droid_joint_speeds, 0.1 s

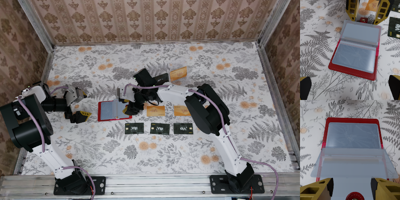R joints 43 132 94 -15 -36 -40, 339 140 37, -4 76 -65, 100 8 3, 45. L joints 25 105 64 -57 56 100, 320 306 83, 28 -78 -56, -94 -34 1, 93. Camera -162 -1 947, 50 3 -86, 0 -100 -3

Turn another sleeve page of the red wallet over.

[0.00, 0.01, 0.01, -0.01, 0.00, -0.03, 0.51, 0.00, 0.00, 0.00, 0.00, 0.00, 0.00, 0.00]
